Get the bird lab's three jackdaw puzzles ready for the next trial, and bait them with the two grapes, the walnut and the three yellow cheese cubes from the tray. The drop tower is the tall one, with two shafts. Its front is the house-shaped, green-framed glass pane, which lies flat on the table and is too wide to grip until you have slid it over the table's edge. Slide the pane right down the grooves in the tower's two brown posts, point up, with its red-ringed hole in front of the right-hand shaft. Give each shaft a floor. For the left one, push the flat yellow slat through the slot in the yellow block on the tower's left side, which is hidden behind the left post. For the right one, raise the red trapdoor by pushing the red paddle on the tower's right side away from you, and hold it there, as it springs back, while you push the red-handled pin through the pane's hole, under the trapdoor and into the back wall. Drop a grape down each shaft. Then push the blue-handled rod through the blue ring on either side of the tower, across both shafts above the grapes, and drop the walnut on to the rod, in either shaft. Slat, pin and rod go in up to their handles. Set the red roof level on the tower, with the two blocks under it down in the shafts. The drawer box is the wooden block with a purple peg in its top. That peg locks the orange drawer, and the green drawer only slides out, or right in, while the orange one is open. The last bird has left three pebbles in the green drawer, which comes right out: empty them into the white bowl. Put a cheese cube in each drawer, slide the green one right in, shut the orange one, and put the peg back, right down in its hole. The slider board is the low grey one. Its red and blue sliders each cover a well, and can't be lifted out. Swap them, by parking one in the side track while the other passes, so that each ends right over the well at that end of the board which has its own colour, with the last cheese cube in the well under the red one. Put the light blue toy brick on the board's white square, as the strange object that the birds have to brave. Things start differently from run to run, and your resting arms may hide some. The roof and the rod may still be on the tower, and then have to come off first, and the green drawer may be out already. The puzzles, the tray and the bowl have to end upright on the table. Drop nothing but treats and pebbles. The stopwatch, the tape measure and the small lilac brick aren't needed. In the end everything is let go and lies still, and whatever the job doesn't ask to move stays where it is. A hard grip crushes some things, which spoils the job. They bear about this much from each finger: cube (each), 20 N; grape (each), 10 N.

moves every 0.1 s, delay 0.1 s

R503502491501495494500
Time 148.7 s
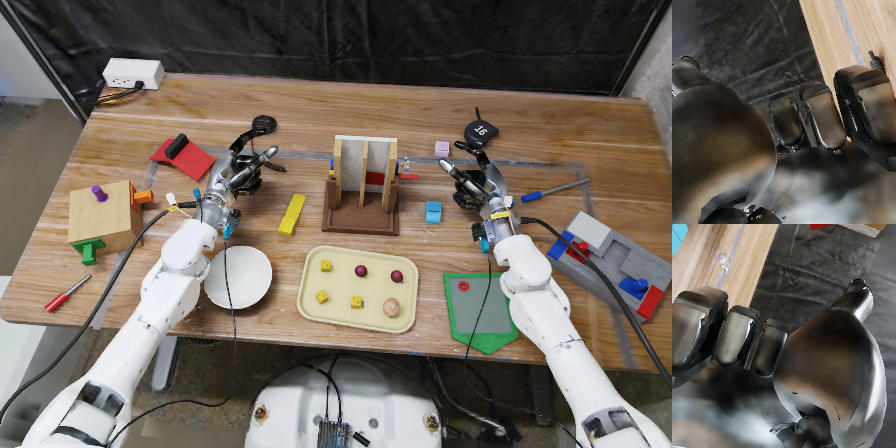C559 R558690405422479559454455423095e594661260 L466684408589484543469549581095e418661269

R507503482502491488500
R511504478502490485494
R509504477502489484494
R508504477502489484500
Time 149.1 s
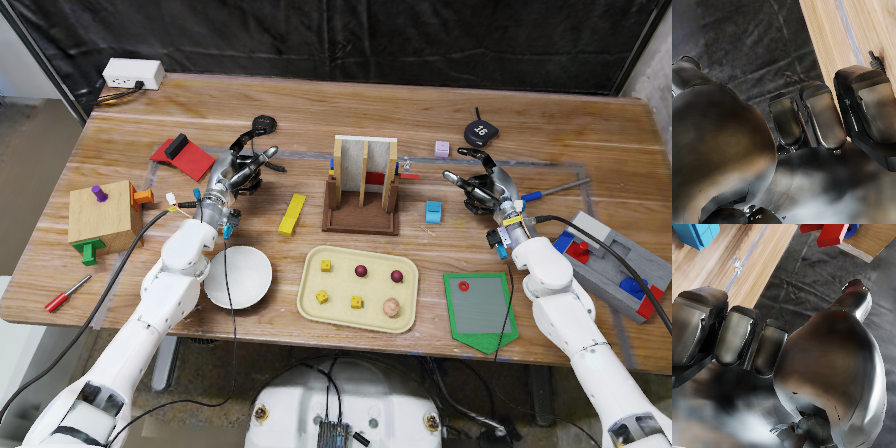C559 R561691398413492549457464417091e600658258 L466684408589484543469549581095e418661269

R508504477501489485500
R507505477501489485495
R507505478501489484495
R508504478500489484500
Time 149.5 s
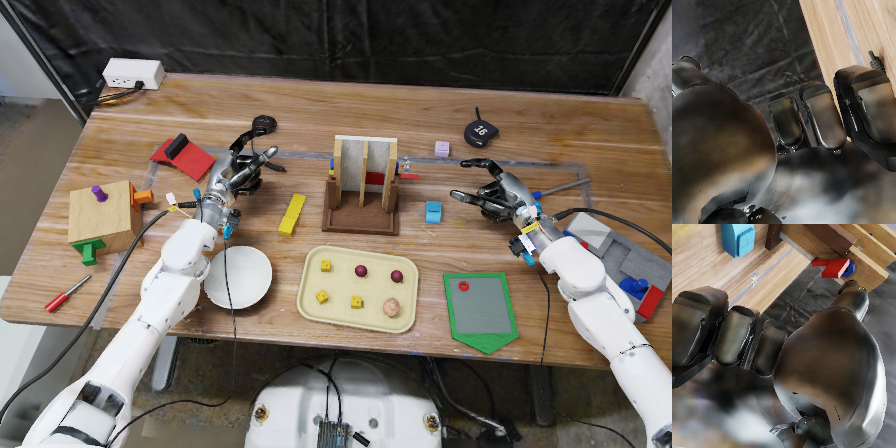C559 R564692389407512535464474411085e610651255 L466684408589484543469549581095e418661269

R508504478500490485500
R507504478500490484500
R507504477499490484500
R507503478499490484495
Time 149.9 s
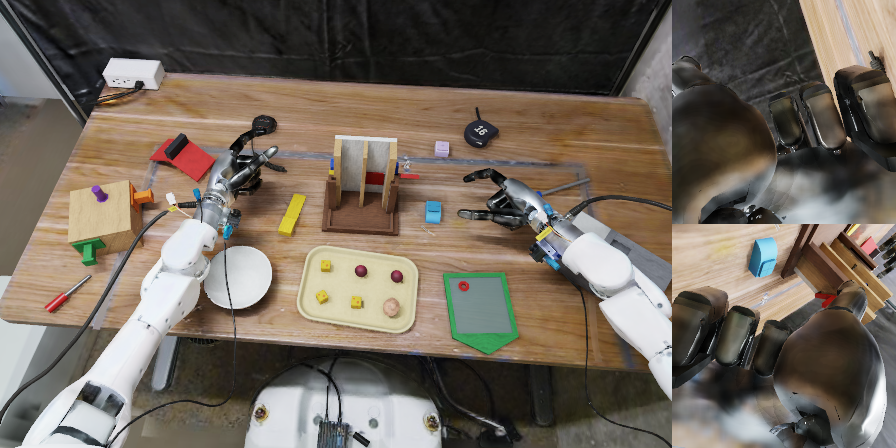C559 R567694380408533521472480406084e618643253 L466684408589484543469549581095e418661269

R507503479499491484495
R507502479499491484500
R507502478499491483500
R507503479499491483500
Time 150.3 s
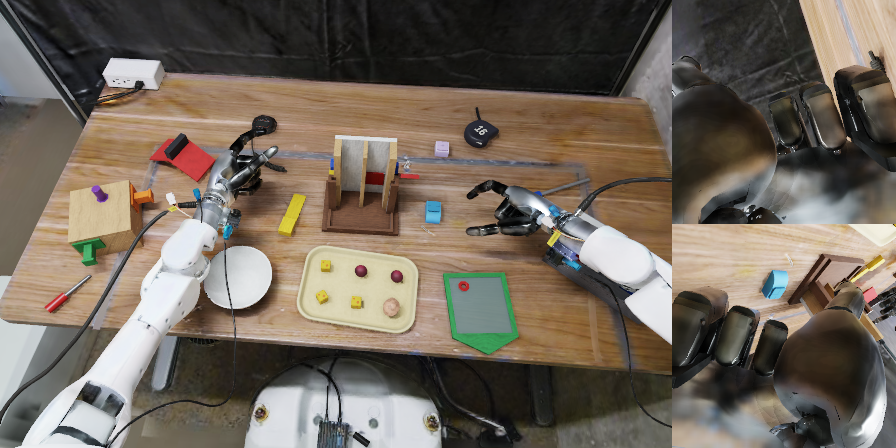C559 R570696372416554508480484403079e624634251 L466684408589484543469549581095e418661269

R506502479499491484500
R506502478499491484500
R507503478499491483500e507484493
R506503478499492483500e505488492
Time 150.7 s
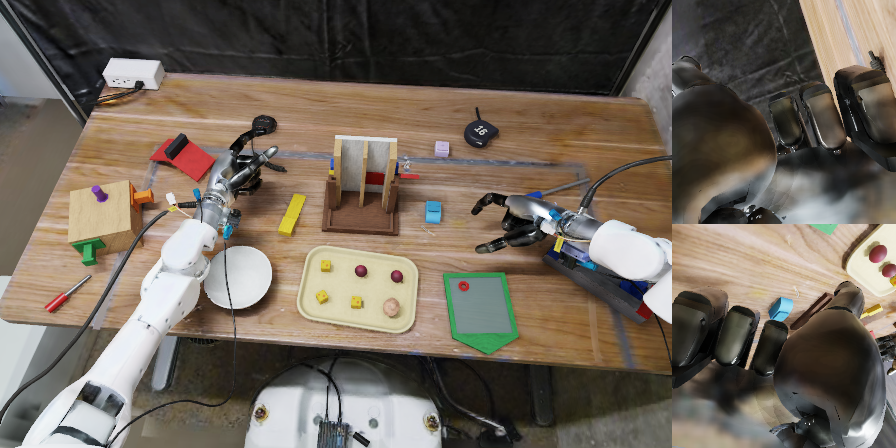C559 R573698363432573497489485402079e629623249 L466684408589484543469549581095e418661269

R505501479499493484500
R505501479499492483500
R506502478499492483500
R505503478499492484500e502492494
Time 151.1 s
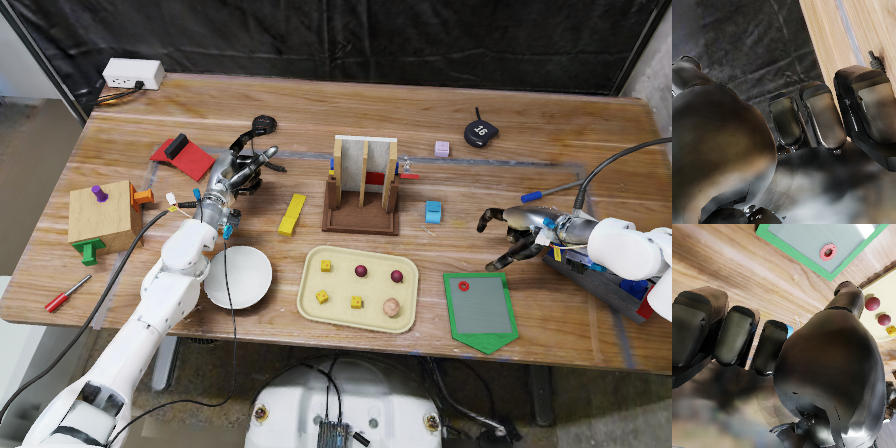C559 R576699355452587489495484401079e631617247 L466684408589484543469549581095e418661269

R504504479499493485500e500501492
R500502486500496491500
R499505493500497495500
R500509496499498497500e497518495
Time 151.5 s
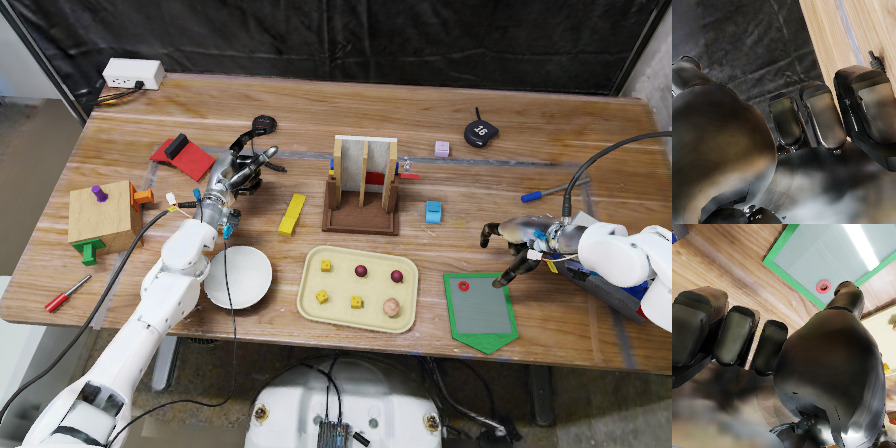C559 R577700348470594484500483401079e632615245 L466684408589484543469549581095e418661269

R499510496e495525492
R499507499500500500500
R501506500
R501507498500500498500e495518494
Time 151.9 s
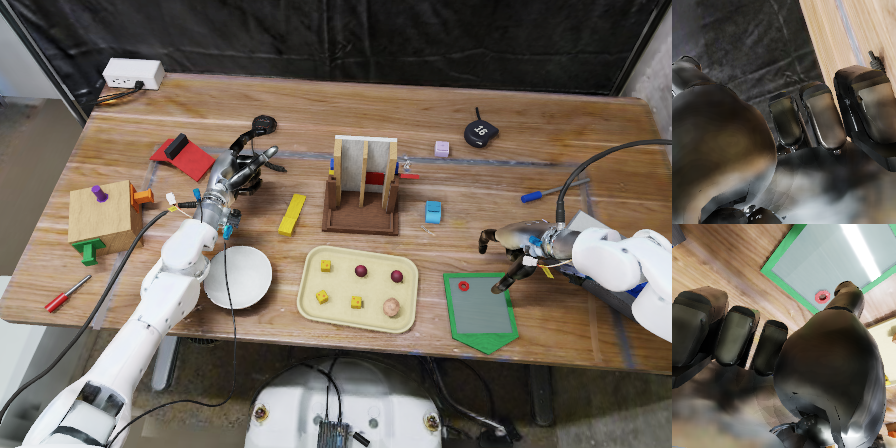C559 R578704347472595483501483402079e630621244 L466684408589484543469549581095e418661269

R500507498e493522492
R498504499
hold
hold
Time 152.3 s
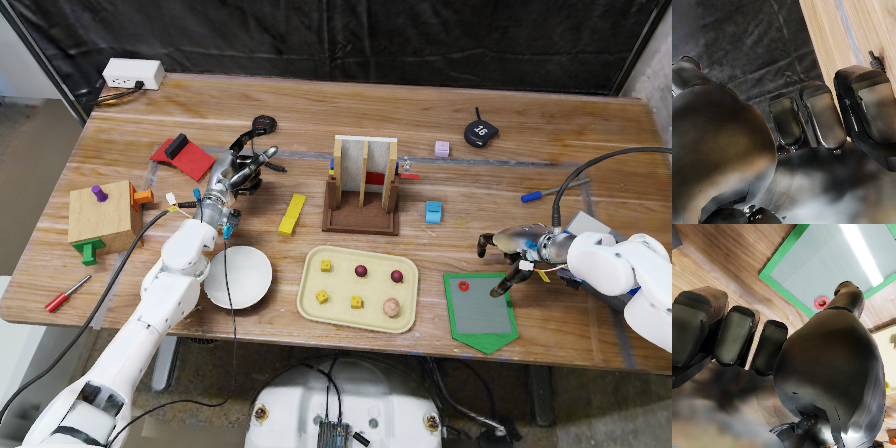C559 R578706346474595483501482402079e629626242 L466684408589484543469549581095e418661269

hold
hold
R500504500
R499506499
R498507499
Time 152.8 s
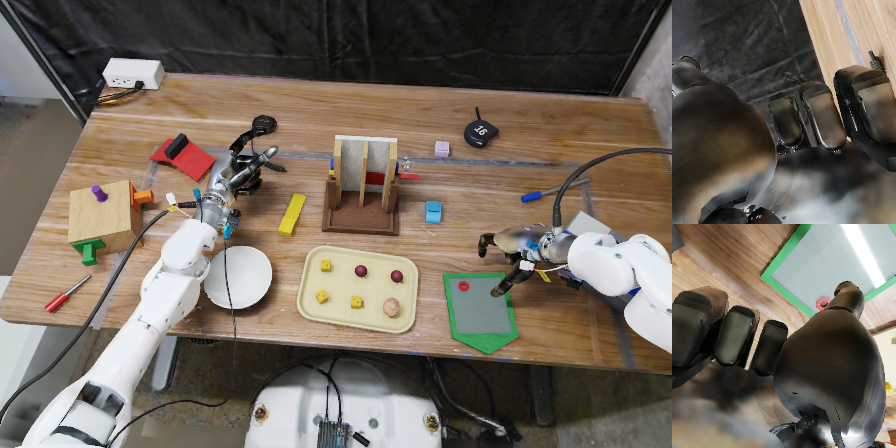C559 R578707346474595483501483402079e628628242 L466684408589484543469549581095e418661269

R498506500e494514497
R498507500e494516497
R497505500
R499506500
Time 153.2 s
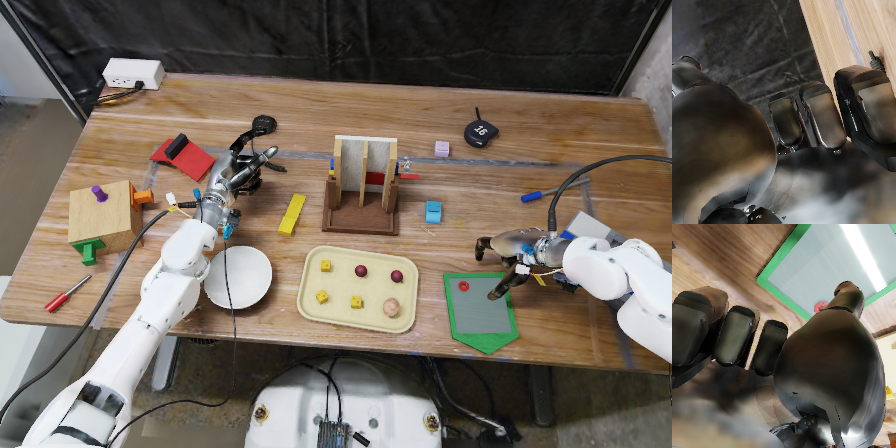C559 R577710346474595483501483402079e627631241 L466684408589484543469549581095e418661269

R498507500
R498506500
R498506500
R498507500
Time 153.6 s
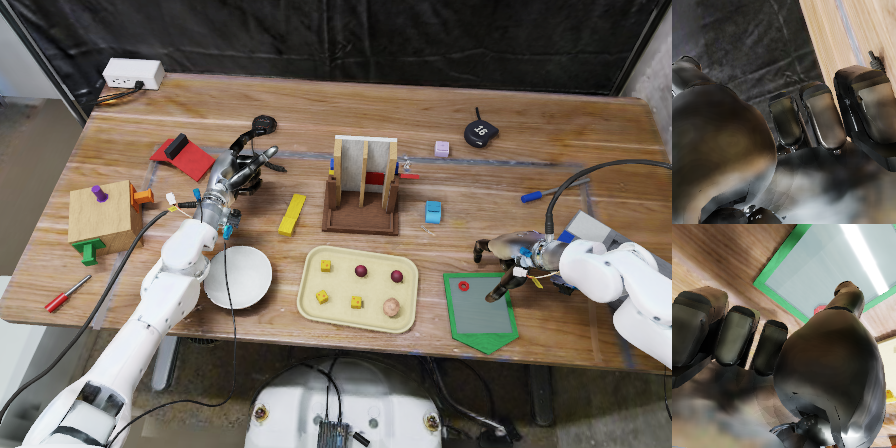C559 R577712346474595483501483402079e626632241 L466684408589484543469549581095e418661269

R498506500
R498506500
R498506501
R498505500
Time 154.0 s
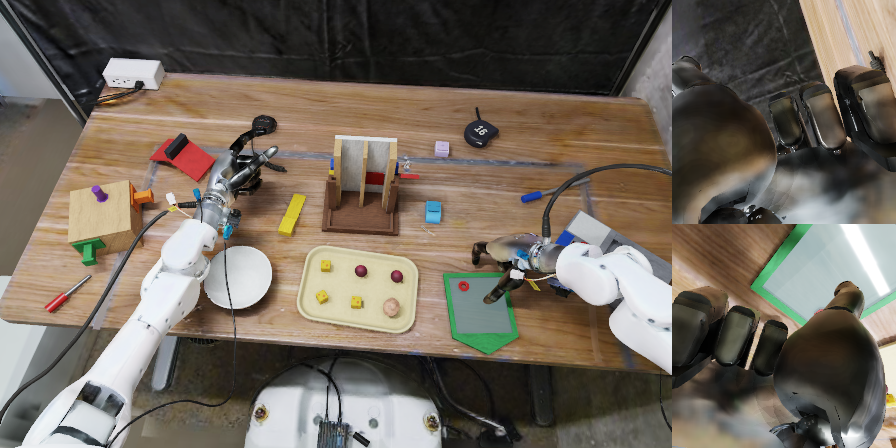C559 R576715346474595483501482402079e625633241 L466684408589484543469549581095e418661269

R499505500
R500505501
R499505500
R499504500
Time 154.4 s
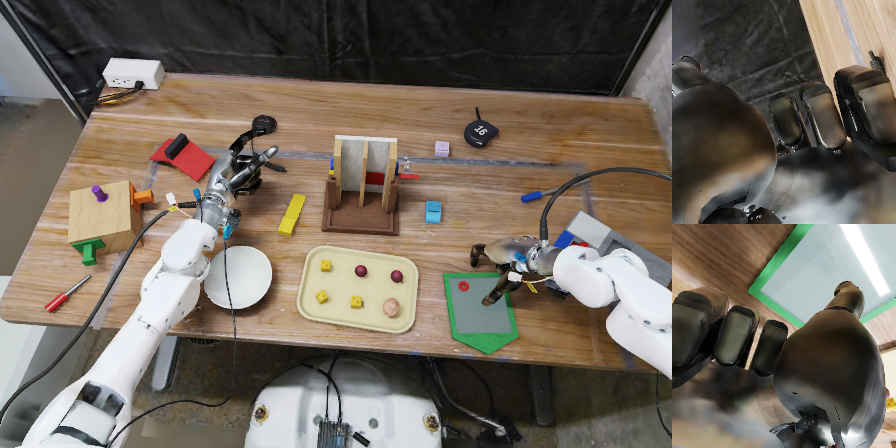C559 R576717346474595483501482402079e625634241 L466684408589484543469549581095e418661269

R499504500
R500504501
R499504501
R499504501
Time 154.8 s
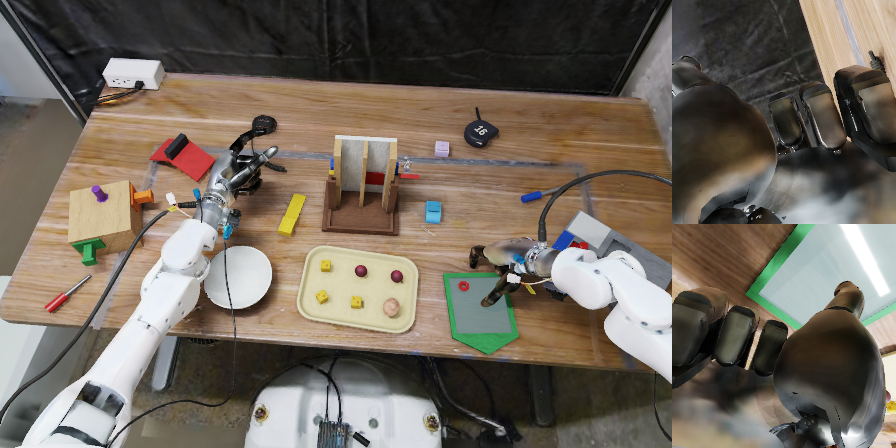C559 R576718346474595483501483402079e625635242 L466684408589484543469549581095e418661269

R500500500
R500500500
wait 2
R500500495
R500500490
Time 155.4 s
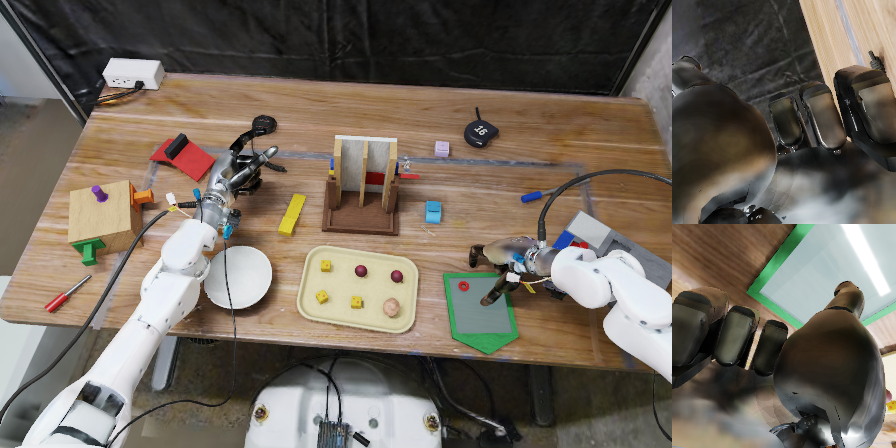C559 R576718347474595483501483401079e625635241 L466684408589484543469549581095e418661269

R500500483
R500500479
R501501477
R501502477
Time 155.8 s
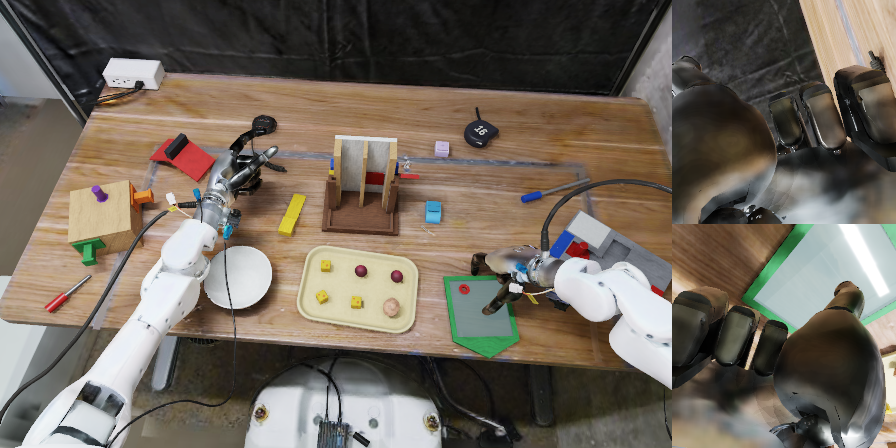C559 R576718341474595484501483401079e626632237 L466684408589484543469549581095e418661269

R500502483
R500502485e499501487
R500501486e499502486
R499501487
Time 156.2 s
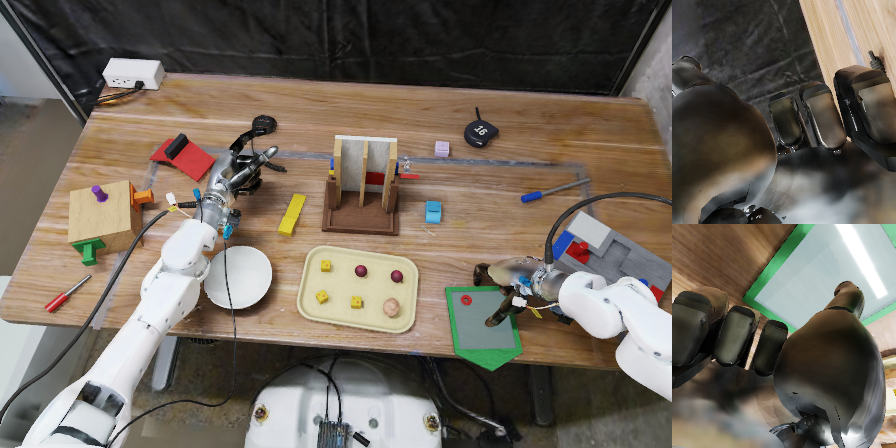C559 R577718335474595484501483401079e627630232 L466684408589484543469549581095e418661269

R500501489
R500501492
R499501492
R499501491
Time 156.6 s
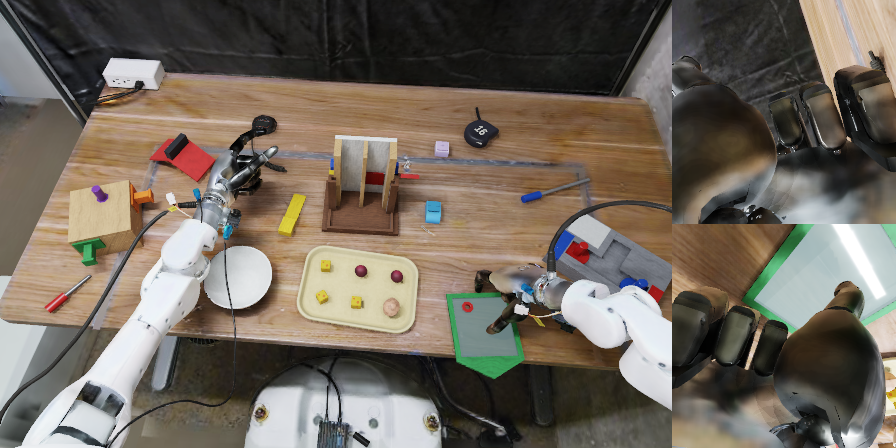C559 R577718332474595483501483401079e627630229 L466684408589484543469549581095e418661269

R499501490
R499501492
R499501495
R499501497
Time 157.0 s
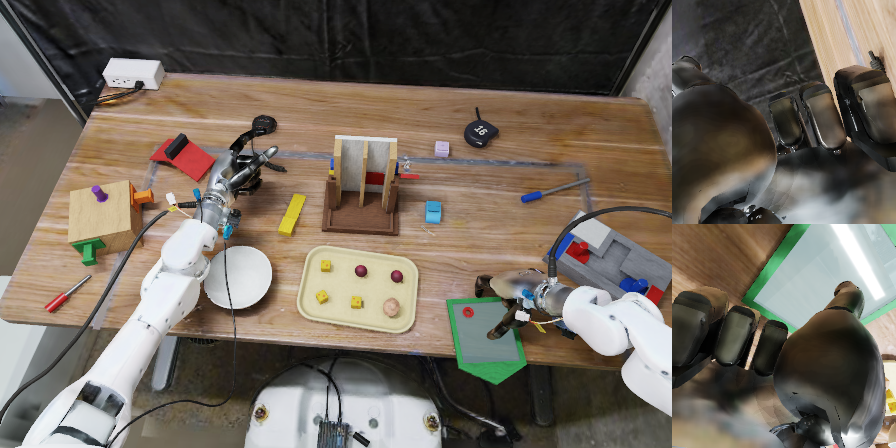C559 R576718330474595483501483401079e627629227 L466684408589484543469549581095e418661269

R499501498
hold
hold
R499486500
R500471502
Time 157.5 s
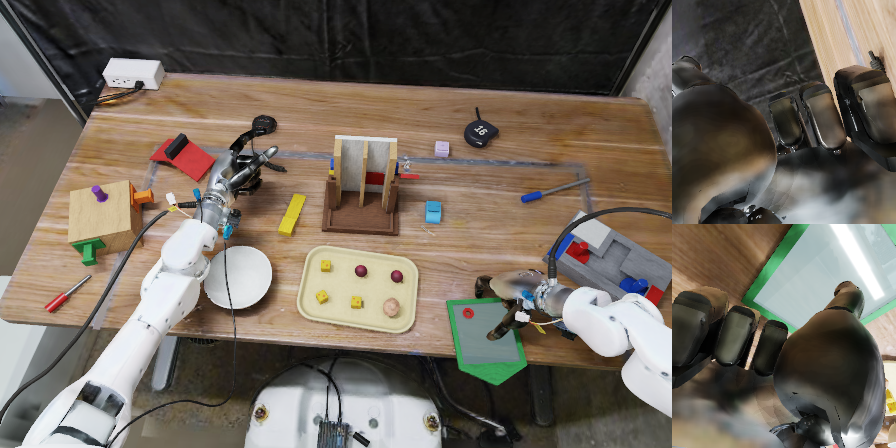C559 R576717328474595482501481402079e627628227 L466684408589484543469549581095e418661269

R500466502503493495494
R501469499504487489494
R499478493503485488495
R499484493503485488500e502495502
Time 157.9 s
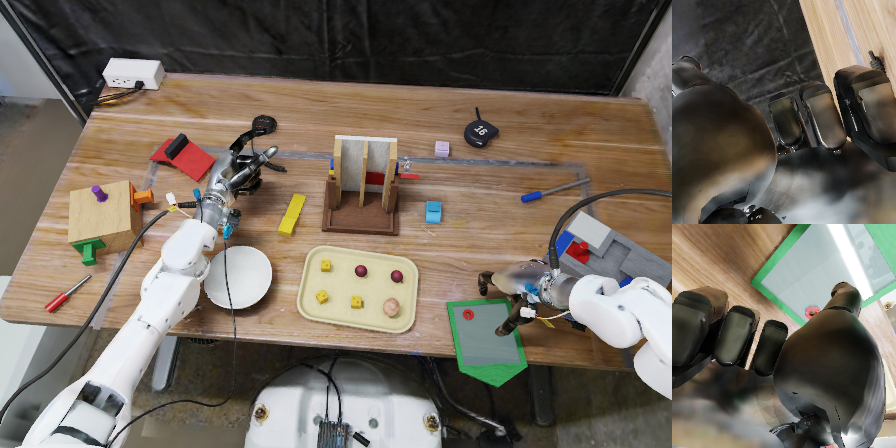C559 R576706327488598482513483402071e629624227 L466684408589484543469549581095e418661269

R499490491502485488500e500500502
R496491493503485489500
R497492495503485489500
R498494492502485488500
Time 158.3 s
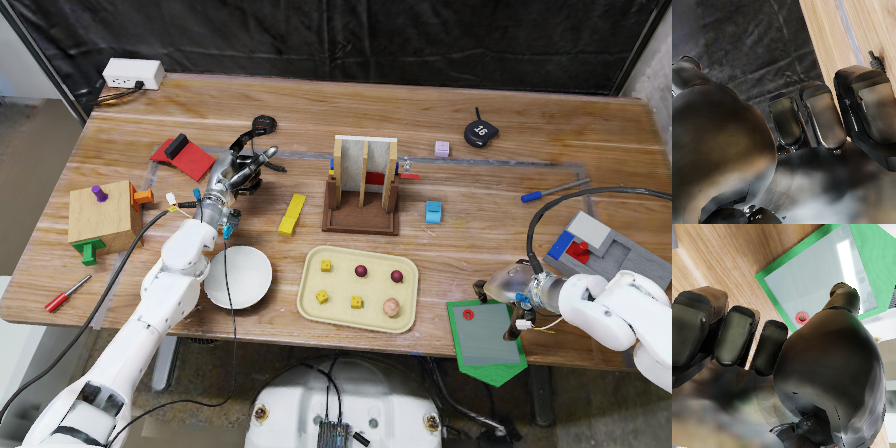C559 R576703323506598483528482406070e630622228 L466684408589484543469549581095e418661269

R499496491502485488494e499503503
R497496491502484488494e498508501
R495496492503485490500
R496496493503485489500
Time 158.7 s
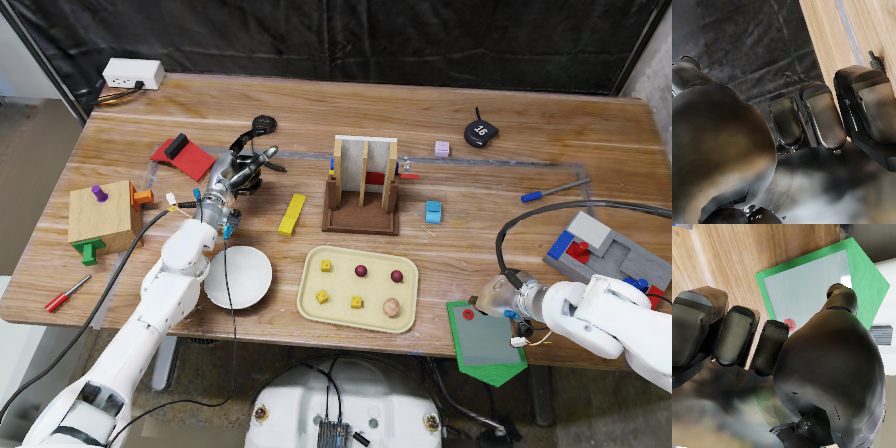C559 R576702319527595488544477413063e630621230 L466684408589484543469549581095e418661269

R497498490502485488500
R497498490502484488500e498508503
R497498490502484488500e496514501
R495498492502485490500
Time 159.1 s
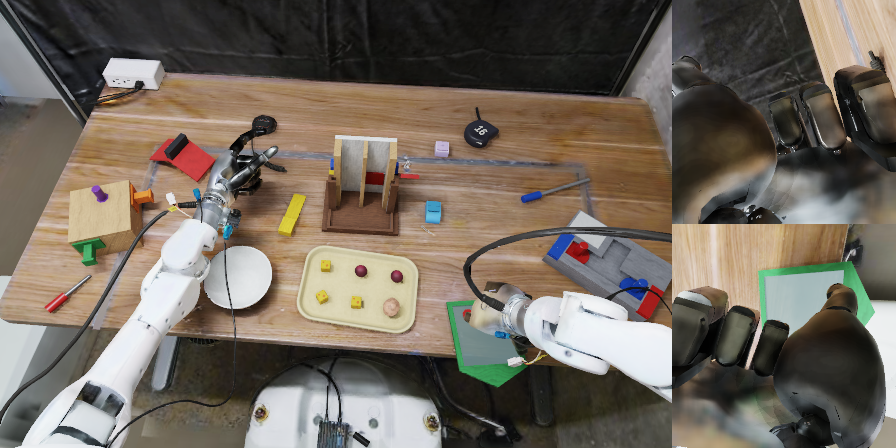C559 R576702315546589498557469424063e630620233 L466684408589484543469549581095e418661269

R495498492502485489500
R497498491502485488500e498506506
R497499490502484488495e496514502
R495499491502485490495
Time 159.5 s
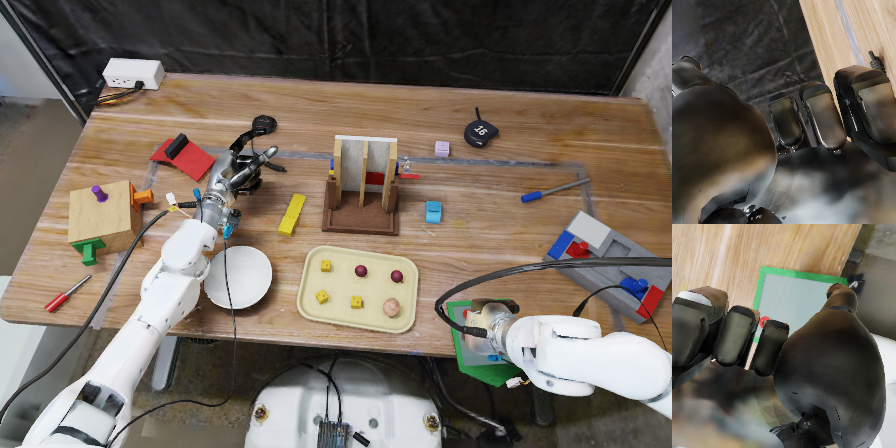C559 R576701312560580511566460436061e630621235 L466684408589484543469549581095e418661269

R496499491502485489500
R497499490502484488500e496512504
R496500489501484488500e494519500
R494501490501485490500
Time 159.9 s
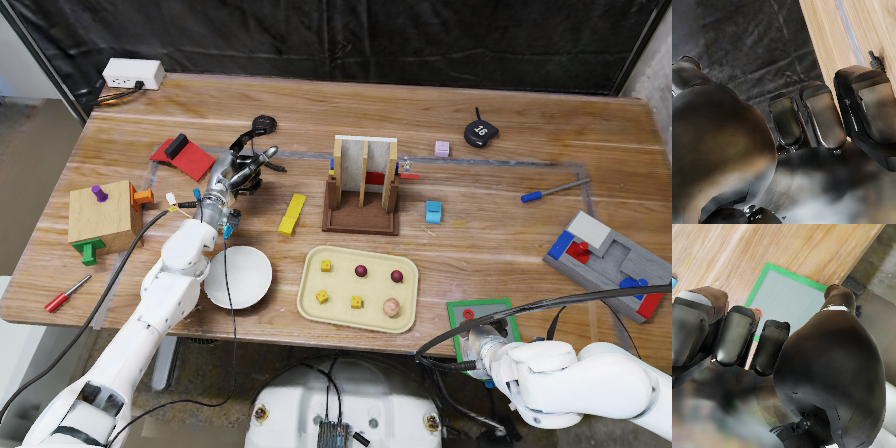C559 R575701308569568526570449450057e629624237 L466684408589484543469549581095e418661269

R495500492502485490500
R497501490502484489500
R497502489502484489500e496511494
R497502488502484490500e496511491
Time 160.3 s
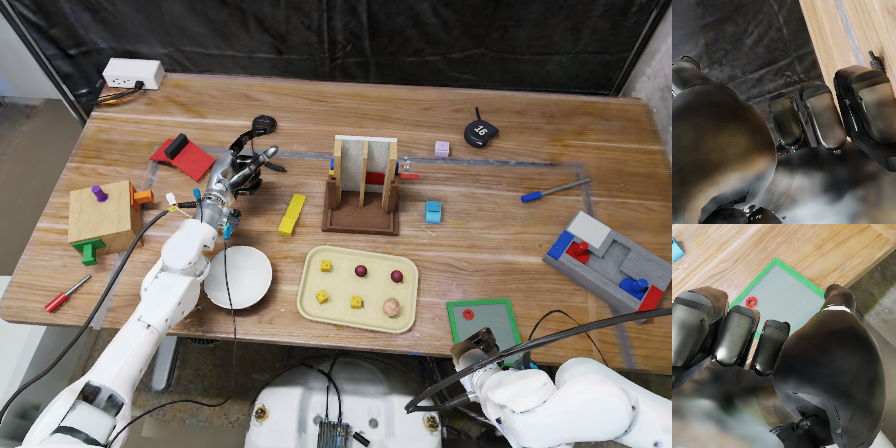C559 R575701305571555543570438464057e628628237 L466684408589484543469549581095e418661269

R496504487501484491500
R497505486501484490500
R497505486502485489500
R496506485502485490500
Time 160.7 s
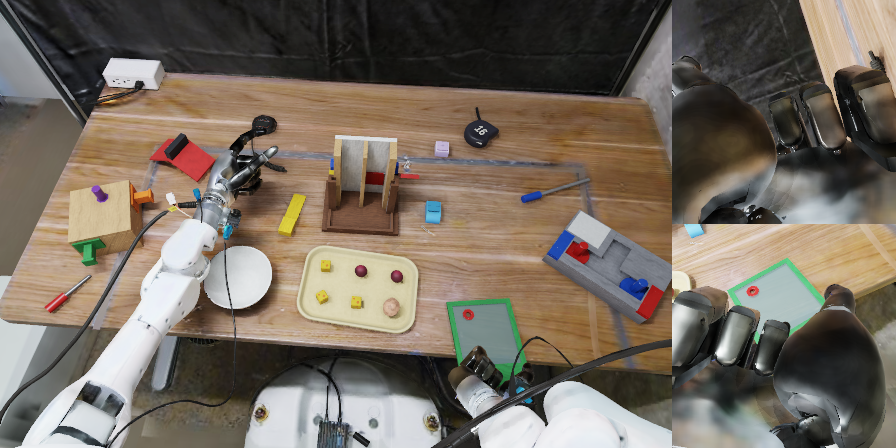C559 R574702301567542561566428476057e627630235 L466684408589484543469549581095e418661269

R496508485502486491500
R498509484503487491500
R497511482502486491495
R497514480501485490495
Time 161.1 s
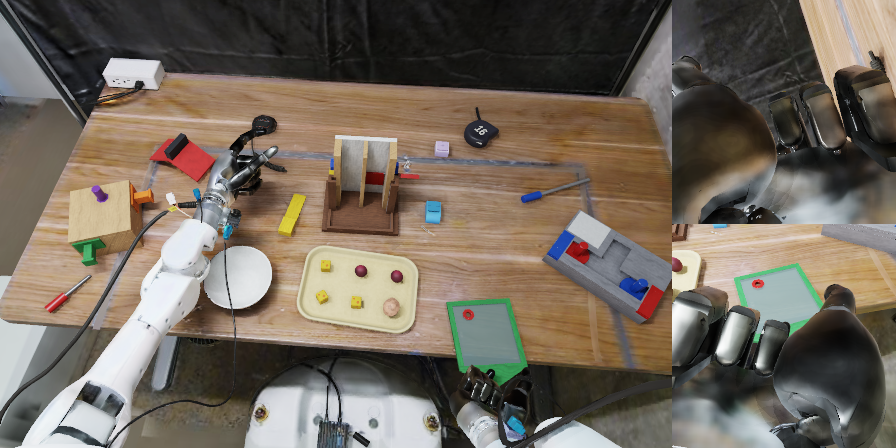C559 R574703298559528576558421483056e626631232 L466684408589484543469549581095e418661269

R498514484500488492500
R499515486498490494500
R500513491499490494500
R501512493499491494500
